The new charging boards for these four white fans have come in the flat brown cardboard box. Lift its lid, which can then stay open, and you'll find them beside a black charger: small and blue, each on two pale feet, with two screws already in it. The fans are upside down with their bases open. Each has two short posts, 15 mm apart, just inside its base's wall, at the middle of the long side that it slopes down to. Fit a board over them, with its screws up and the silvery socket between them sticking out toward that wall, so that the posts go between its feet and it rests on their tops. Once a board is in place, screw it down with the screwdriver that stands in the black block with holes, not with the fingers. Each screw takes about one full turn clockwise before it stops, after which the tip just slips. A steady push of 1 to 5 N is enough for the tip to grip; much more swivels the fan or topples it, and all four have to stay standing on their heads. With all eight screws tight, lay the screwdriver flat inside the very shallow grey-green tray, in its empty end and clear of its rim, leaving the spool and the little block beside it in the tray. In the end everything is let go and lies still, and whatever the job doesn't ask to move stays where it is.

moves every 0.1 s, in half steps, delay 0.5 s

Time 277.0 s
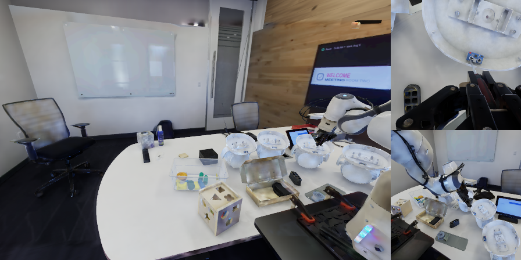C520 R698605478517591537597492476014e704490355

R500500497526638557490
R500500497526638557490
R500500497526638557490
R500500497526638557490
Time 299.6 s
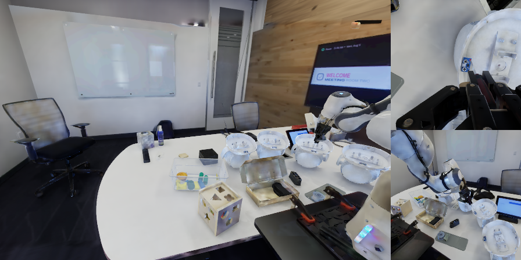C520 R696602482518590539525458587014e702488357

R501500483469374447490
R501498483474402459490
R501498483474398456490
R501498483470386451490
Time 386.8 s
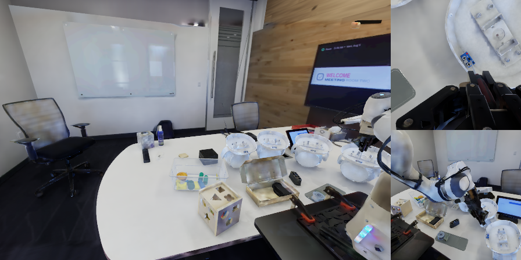C520 R743601453534591524594468489014e704485338

R501502507
R501502513499502499490
R500504518496502498490
R499504520
R500502521
R503502519
R506502516
R506504513
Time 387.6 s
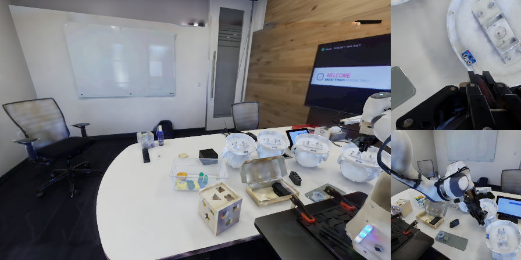C520 R743601453534591523594468489014e704485338

R506504513
R503504513
R501506510
R501508507
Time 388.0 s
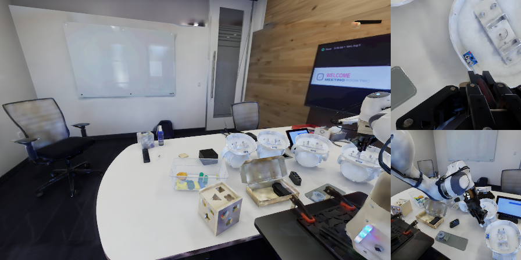C520 R742601454534591522594467490014e703485340

R501508501
R501506499
hold
hold
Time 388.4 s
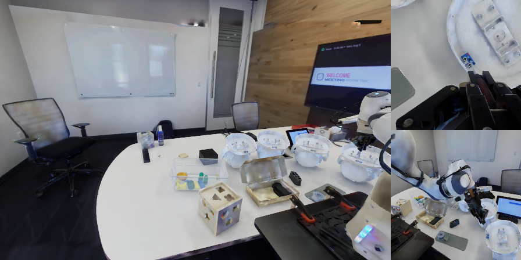C520 R742600455535591521594467489014e704485340

hold
hold
hold
R497502500e501502499
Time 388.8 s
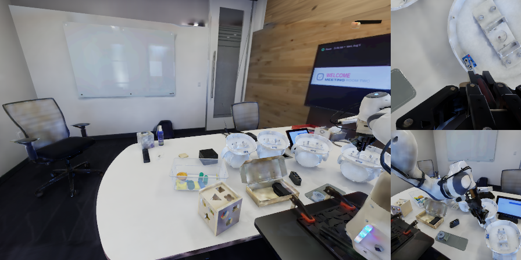C520 R743602455534592521594467489014e704486341

R494512500e510512496
R493518501e514518495
R493518501e513516497
R493514501
R496506501
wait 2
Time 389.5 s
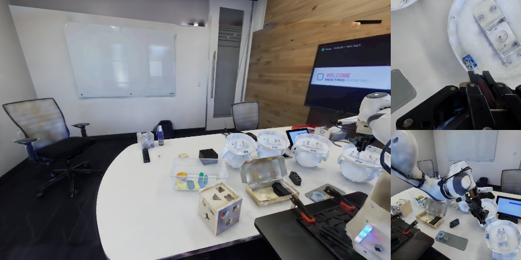C520 R743602455534592521594467489014e705486341

R501504501
R501508501
R500508503
R500506503
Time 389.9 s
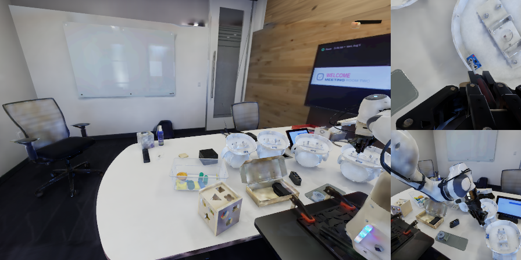C520 R742604455534592521594468489014e706488341

R500504503
R503502503
hold
hold
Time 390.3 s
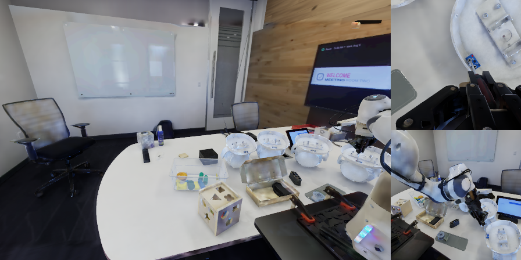C520 R742605455535591521594467489014e706488341

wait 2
R503500500515538508490
R503500500529576517490
R504500499541604525490
R503500497545618527490
R503500497548624530490
R503502497548626530490
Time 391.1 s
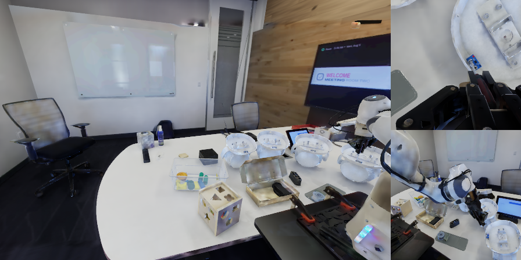C520 R742605456535591521594468486014e706489341

R503502497548626530490
R502502496549626531490
R502502496549628531490
R503502495549628531490
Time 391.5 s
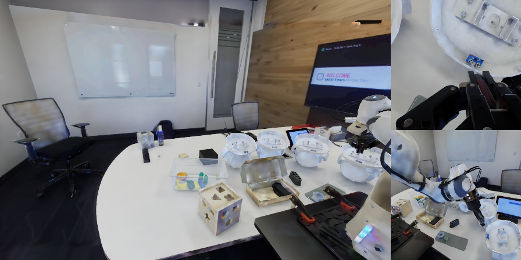C520 R742605456535591521571489431014e706489341

R503502495549628531490
R503502495551626530490
R502502493551626530490
R502502493551626530490
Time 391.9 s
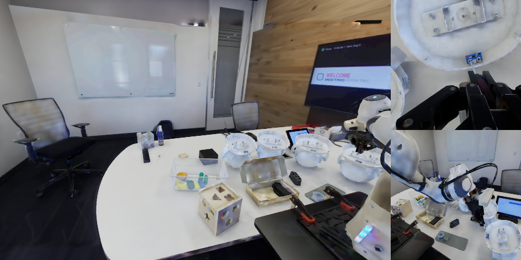C520 R742605456535591521522514403014e706489341

R502502493551626530490
R503502492551626530490
R502502490551626530490
R502502490551626530490
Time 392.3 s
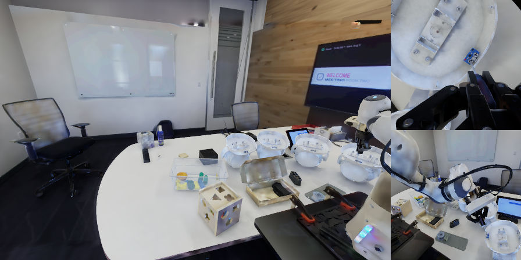C520 R742605455535591520456536418014e706489341

R501502492551626530490
R499502490551626530490
R499502490551626530490
R499502490551626530490
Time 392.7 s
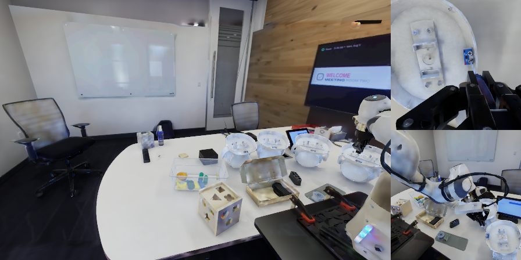C520 R742605455535591520412540474014e706489341

R498502491551626530490
R498502491551624530490
R498502491549624528490
R496502493549624528490
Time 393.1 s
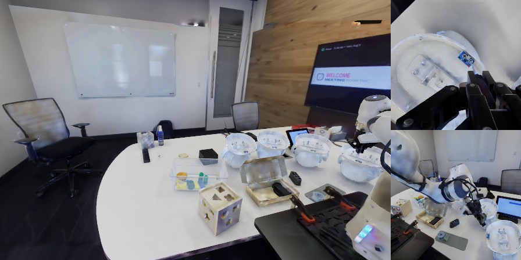C520 R742605456535592520413524543014e706489341

R496502493549626528490
R498500494549626528490
R499500493549626528490
R499500493549626528490
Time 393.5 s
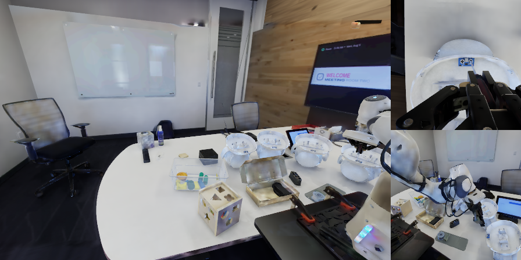C520 R742605456534592520458496591014e707489341

R499500493536588519490
R499500493521548511490
R491478487510520505490
R481454482504508502490
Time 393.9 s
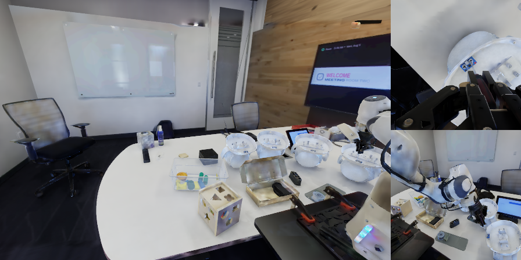C520 R742605456534592521533468589014e706489341

R483460483500496500490
R487470482496488498490
R491490481492482497490
R492500485489476496490
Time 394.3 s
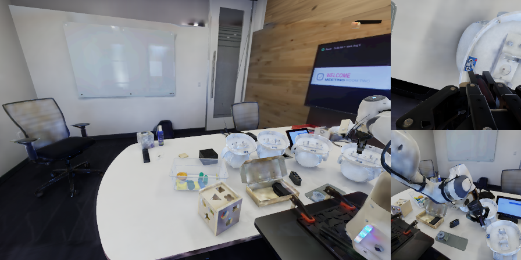C520 R742605456535591521564461566014e706489341

R492502485492480497490
R494502487477444489490
R494500487463408479490
R492498488452378473490
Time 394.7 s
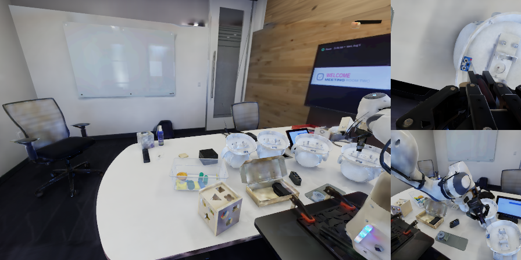C520 R742602457535591522563459566014e705487340

R495498488447364470490
R495498488447360470490
R495498488460394476490
R495498488458392476490
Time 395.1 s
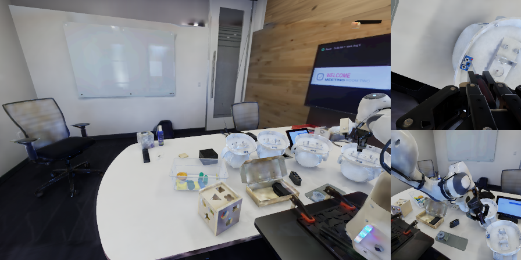C520 R742602457535591522550462578014e705487340

R495498488455382473490
R495498488449366470490
R495498488447358470490
R496498490447360470490
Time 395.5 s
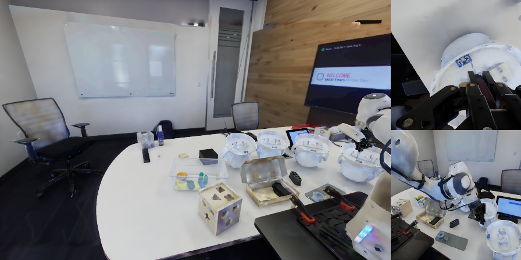C520 R741602457535591521489481598014e705487340

R496498490460394476490
R496496490475434487490
R496496490488466495490
R496496490493482498490
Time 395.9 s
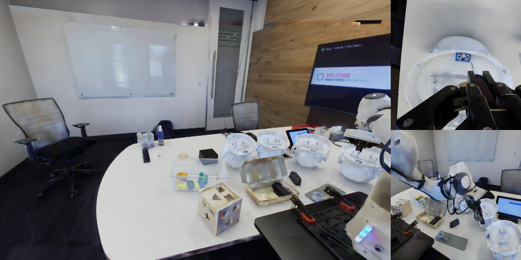C520 R741602456535591521436507576014e705487340

R496496490497488500490
R496496490497492500490
R496496490499492501490
R496496490
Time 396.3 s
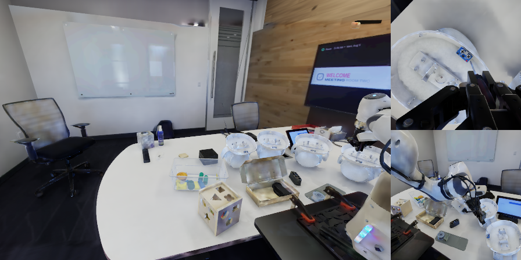C520 R741603456536591521410527535014e705487340

R496496493
R493496495
R493496498
R494496500
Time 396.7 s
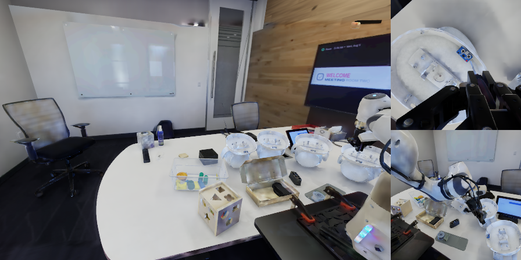C520 R741603456536591521409528531014e705487340

R497496500
hold
hold
hold
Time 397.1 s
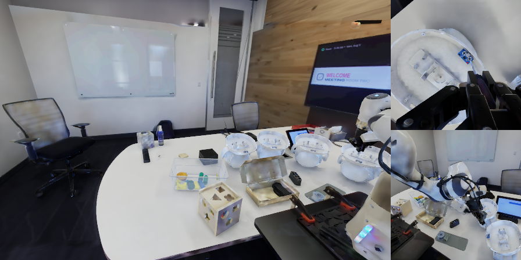C520 R741602455534591521408528528014e706487339

hold
hold
R506504500e500500506
R510514502497502497490e505508512
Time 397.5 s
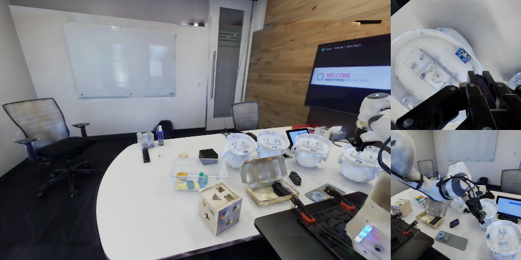C520 R741602455534592522408527529014e705487339

R511518504e508512515
R511518504e508512515
R508516506
R508514509
R506512510
R508512509
R508512509
R508510509
R508506509
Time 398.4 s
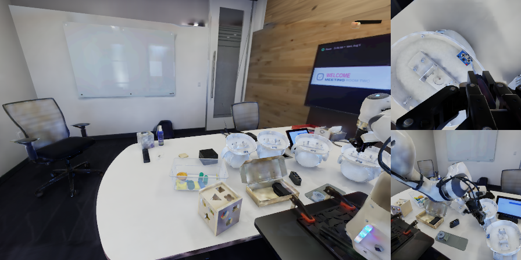C520 R741603454534592521408527529014e705487339

R505504506
R503504503
R501506501
R500504500
hold
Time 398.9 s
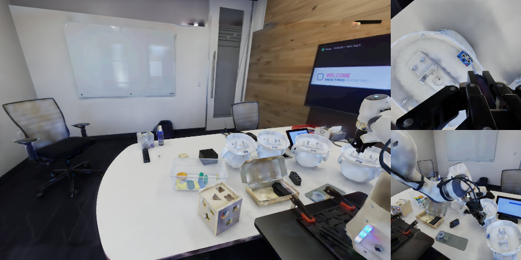C520 R742604455535592521408528528014e706487340

hold
hold
hold
hold
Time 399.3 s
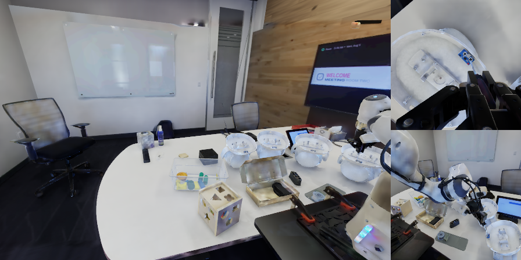C520 R742604456535591521409529529014e706488341

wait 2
R500502500
R503506500
R503506500
R501506501
R501506501
R500506500
R500504500
R501504499
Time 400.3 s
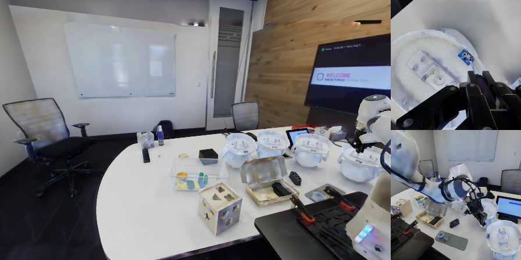C520 R742605456535591520409529529014e706489341

R501504499
R501504499
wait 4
R500502500515540508490
R500502500532580517490
R500502500542612524490
R500502500548626527490
R501502499551632530490
R500502497551634530490
R500502497551634530490
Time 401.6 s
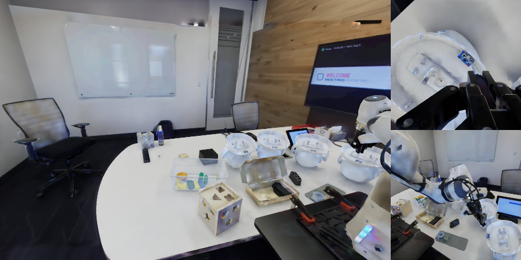C520 R742605456535591520414523545014e707489341

R502502496551636530490
R502502496551636530490
R502502496551636530490
R502502496536596522490
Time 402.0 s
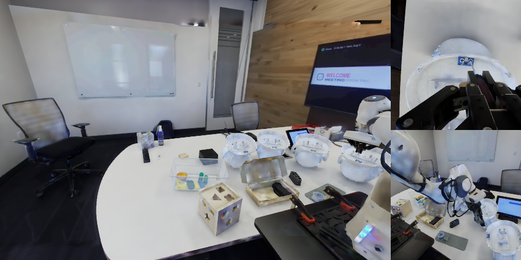C520 R742605456535591521452499588014e707489341

R502502496519556512490
R494478490508526506490
R484456485503512503490
R490460480497500500490
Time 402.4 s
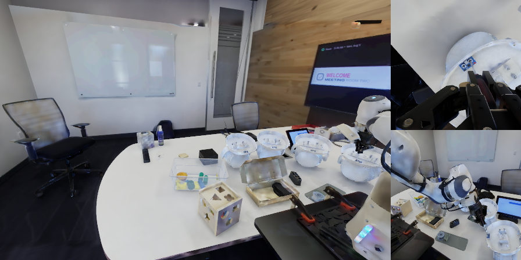C520 R742605457535591521530468590014e707489341

R496470474493494498490
R499486466490488498490
R499496466490486498490
R501500467489484499490
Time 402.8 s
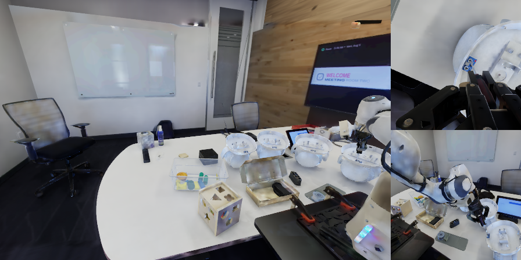C520 R742605457535591521550462578014e706489341

R502500469490482498490
R499498474475444490490
R496498477461406481490
R491496481451378474490
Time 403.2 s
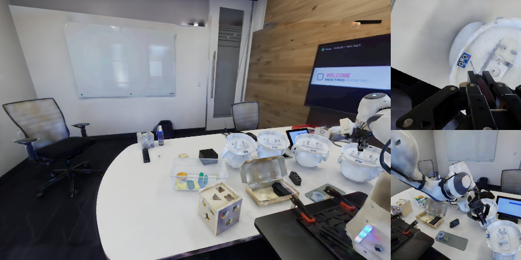C520 R743602457536591522549462579014e706488340

R490496482446366473490
R491496484444360473490
R491494484445360471490
R491494484459396481490
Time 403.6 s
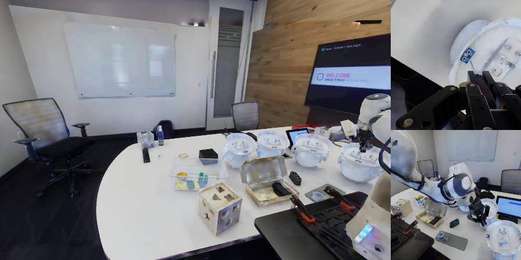C520 R745603455536591521534466588014e706488339

R491494484457394479490
R490494485453384477490
R489494488448368474490
R489494488444360473490
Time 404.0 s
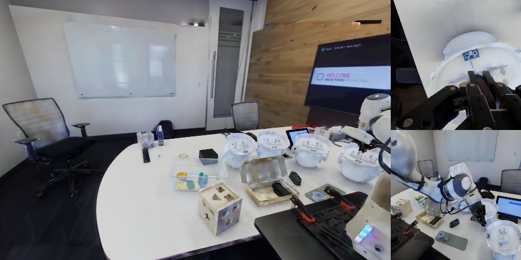C520 R745603454537591520462495592014e706488339

R489494488445362474490
R489494488459396481490
R489494488459394481490
R489494488455384479490
